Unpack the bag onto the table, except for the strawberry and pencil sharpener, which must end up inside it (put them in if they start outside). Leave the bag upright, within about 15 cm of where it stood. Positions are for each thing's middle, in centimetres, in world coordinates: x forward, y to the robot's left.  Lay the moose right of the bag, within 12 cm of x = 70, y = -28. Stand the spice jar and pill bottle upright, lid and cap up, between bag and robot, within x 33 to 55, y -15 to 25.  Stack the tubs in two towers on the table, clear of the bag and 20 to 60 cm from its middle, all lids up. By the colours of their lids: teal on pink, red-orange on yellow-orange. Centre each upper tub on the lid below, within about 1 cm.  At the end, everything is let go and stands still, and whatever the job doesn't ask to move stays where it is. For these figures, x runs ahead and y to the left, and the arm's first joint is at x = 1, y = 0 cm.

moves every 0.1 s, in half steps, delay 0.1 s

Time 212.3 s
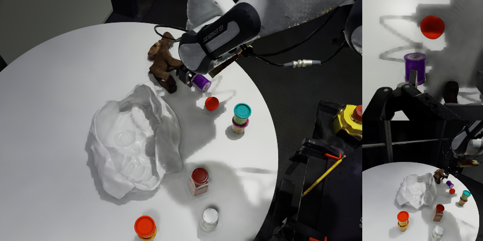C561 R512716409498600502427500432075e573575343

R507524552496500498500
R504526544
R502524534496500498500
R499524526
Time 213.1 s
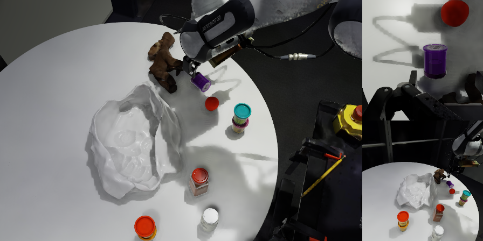C561 R514719420498600502424500435075e572579348

R499520517
R497516512496496498500
R495514506496496498500
R495512502496496498500
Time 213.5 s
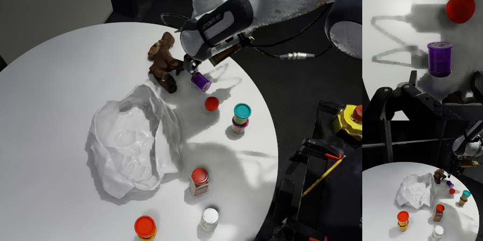C561 R515720422498600503423500436075e572581349

R495512502496496498500
R497512501496496498500
R497512503496496498500
R498510504
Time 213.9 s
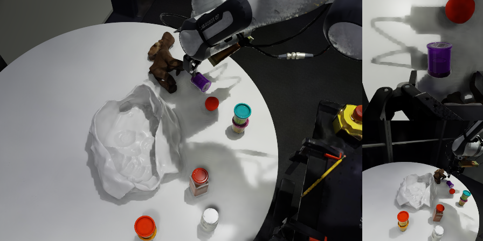C561 R515721422499600502424500435075e571581349

R498506504
hold
hold
hold
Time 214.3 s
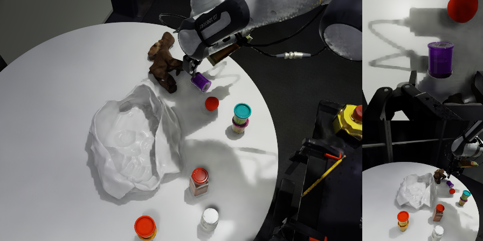C561 R514722422499600501425500434075e571583350

R499496497
R502498496
R502498496
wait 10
R499518497
R496538498
R496558498
R497574503
R495580511
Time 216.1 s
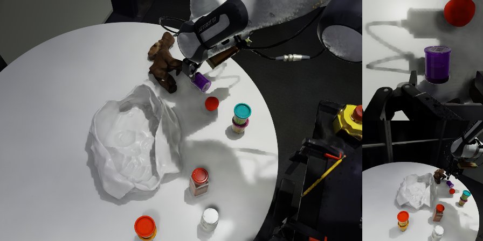C561 R515725420500600499425499434075e570584351

R492580518
R491572520505496502500
R494566519505496502500
R491548520505496502500
